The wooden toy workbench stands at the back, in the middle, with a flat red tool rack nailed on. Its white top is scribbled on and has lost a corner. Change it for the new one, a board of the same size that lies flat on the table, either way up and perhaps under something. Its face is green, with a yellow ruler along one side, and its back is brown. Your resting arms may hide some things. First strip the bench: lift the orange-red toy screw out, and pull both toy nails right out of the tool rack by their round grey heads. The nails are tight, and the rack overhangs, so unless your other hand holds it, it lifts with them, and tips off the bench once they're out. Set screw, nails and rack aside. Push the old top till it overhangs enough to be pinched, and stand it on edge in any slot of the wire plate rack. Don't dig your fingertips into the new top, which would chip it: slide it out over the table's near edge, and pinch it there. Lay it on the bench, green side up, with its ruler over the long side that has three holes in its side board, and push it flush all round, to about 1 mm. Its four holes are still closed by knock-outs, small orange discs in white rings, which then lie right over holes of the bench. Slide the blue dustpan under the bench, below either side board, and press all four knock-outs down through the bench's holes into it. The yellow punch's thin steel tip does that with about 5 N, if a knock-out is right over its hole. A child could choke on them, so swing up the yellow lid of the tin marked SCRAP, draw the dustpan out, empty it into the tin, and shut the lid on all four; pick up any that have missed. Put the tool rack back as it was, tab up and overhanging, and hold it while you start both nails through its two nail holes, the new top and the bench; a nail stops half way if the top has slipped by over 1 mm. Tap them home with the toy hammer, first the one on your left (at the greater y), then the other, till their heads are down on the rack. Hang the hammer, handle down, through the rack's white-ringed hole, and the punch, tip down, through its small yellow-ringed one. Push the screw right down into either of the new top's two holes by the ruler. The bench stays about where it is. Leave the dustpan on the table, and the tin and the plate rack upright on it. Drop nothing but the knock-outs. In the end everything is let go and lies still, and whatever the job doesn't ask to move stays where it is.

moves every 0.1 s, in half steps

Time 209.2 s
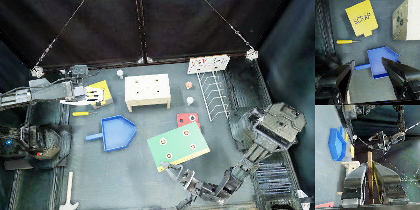C565 R492699287411501546499400500007 L423698346498595531600501506058

R469482563500510500495
R471484563500508500495
R469482565500508502495
R463480578500510502495
R471484567500510500495
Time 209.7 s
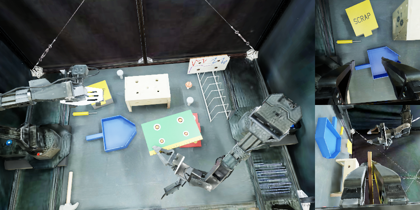C565 R486697300415501552499400501007 L423698346498595531600501506058

R471486565502510500495
R467486567500508502495
R463486580502510502495
R471486567500510502495
R473488565500508500495
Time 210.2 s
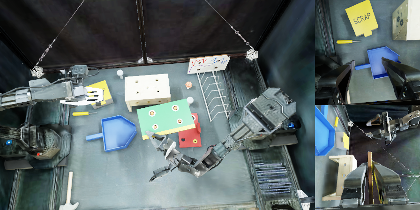C565 R479696314418501557499400500007 L423698346498595531600501506058

R467486565500508502495
R461486578500510502495
R469486565498510502495
R468488561498510502495
R462492562500508502495
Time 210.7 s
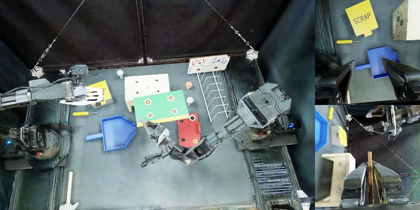C565 R474695326421502562499400501007 L423698346498595531600501506058

R457496577500510502495
R467498563500510502495
R466500561500510502495
R463506564500508502495
R458510577502510502495
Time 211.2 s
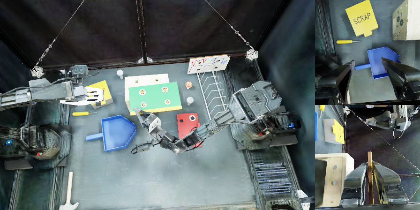C565 R467696339425501566499400500007 L423698346498595531600501506058

R469506565500510502495
R473516554500508502495
R474524542
R474528542
R478522544
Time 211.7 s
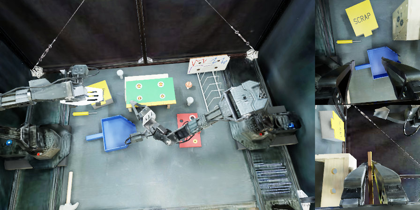C565 R462702349427501569498400500007 L423698346498595531600501506058

R481516537
R486508526
R490508518
R494510513
R494510511
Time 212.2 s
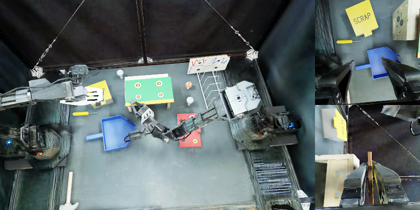C565 R461706352427502569498400500007 L423698346498595531600501506058

R495508511
R495506511
R496506513
R495506511
R495502511
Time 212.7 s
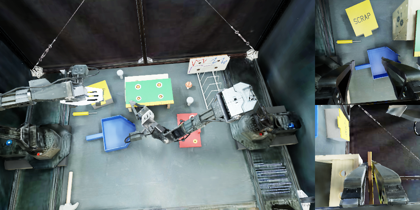C565 R461709352427502569498400500007 L423698346498595531600501506058

R495496511
R495492511
R495492511
R495492511
R495492511
R495494511
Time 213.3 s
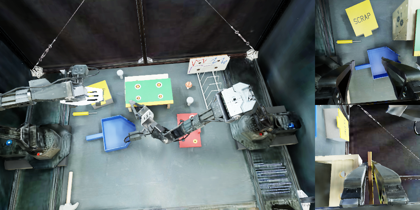C565 R460709352428501569499400500007 L423698346498595531600501506058

R497498508
hold
hold
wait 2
R498508502
R494516503
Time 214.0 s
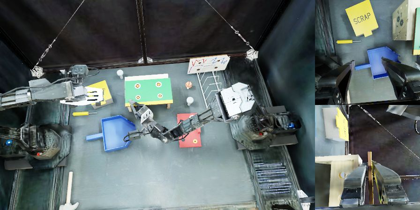C565 R460709353428501569499400500007 L423698346498595531600501506058

R497512505
R497514505
R496514503
R498512502
R498512502
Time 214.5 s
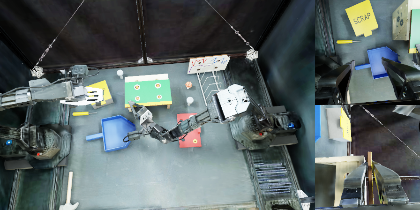C565 R459713353428501569499400500007 L423698346498595531600501506058

R500512502
R500514502
R500512500
R500508500
hold
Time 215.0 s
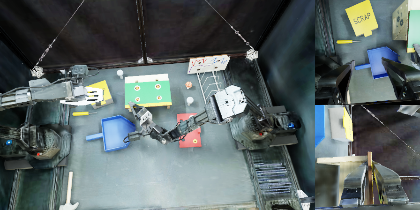C565 R459715353428500569499400500007 L423698346498595531600501506058

hold
hold
R500502500500500500540
R500502500500500500540
R500502500500500500540
R502502502500500498523
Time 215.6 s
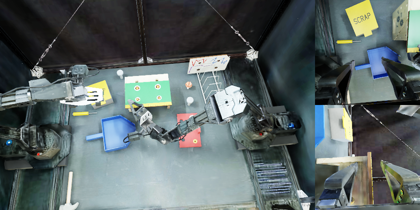C565 R459715353428500569500400500052 L423698346498595531600501506058

R502502500500500498510
hold
hold
hold
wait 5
R508500483
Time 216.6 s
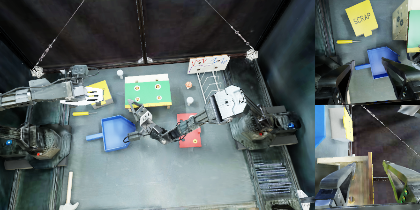C565 R459715354428501570499400500058 L423698346498595531600501506058

R515500463
R521500449
R521496436
R521488450493504505500
R520482469483514510500
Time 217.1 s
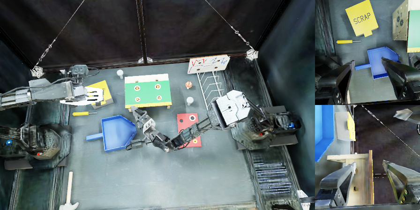C565 R463716345430502571499400502058 L423698346498595531600501506058

R516478486478520515500
R511472492474524518500
R509470493473524520500
R509472493471524520500
R509472491471526520500
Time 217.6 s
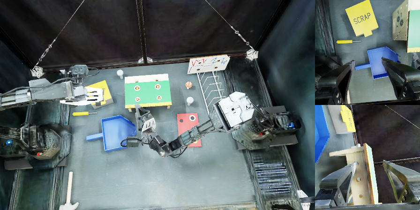C565 R467713346444510583511402519058 L423698346498595531600501506058

R507474491471526522500
R507476491471526522500
R509476491469526523500
R509476493467528523500
R507476491467528523500
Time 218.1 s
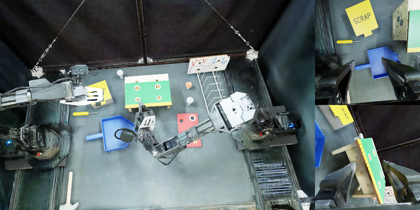C565 R470711346462523589529411535058 L423698346498595531600501506058

R507476491469528525500
R507480493469528525500
R508480497469530523500
R506478499467530523500
R507478503467530523500
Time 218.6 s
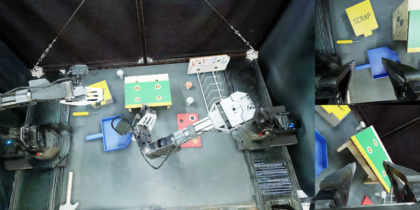C565 R473710344477539589549426545058 L423698346498595531600501506058

R507480505469530525500
R507482503471530522500
R504482501473528522500
R504482501475526520500
R503480504475524520500
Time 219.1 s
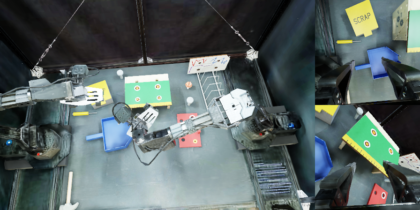C565 R475710345490555583567442547058 L423698346498595531600501506058

R502482502475524520500
R502482502473526522500
R504482501473528522500
R505482503471528522500
R505484503473528522500
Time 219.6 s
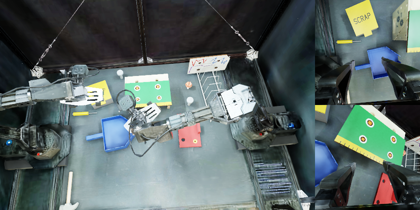C565 R478710345499570571582460541058 L423698346498595531600501506058

R502484502473528522500
R502486502473528520500
R504486501473526520500
R502488502473526520500
R503488504475526520500
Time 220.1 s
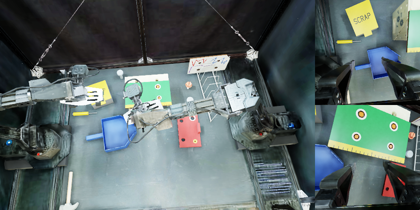C565 R480710344503583555593478529058 L423698346498595531600501506058

R504494501475524520500
R505496503477524520500
R507498503476522516500
R508502503478522515500
R508504503478522515500
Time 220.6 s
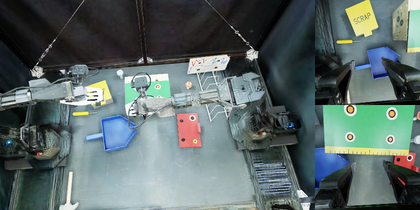C565 R481711344501592539599493514058 L423698346498595531600501506058

R508504501478522515500
R504502501485514510500
R502498502495506505500
hold
R500496502
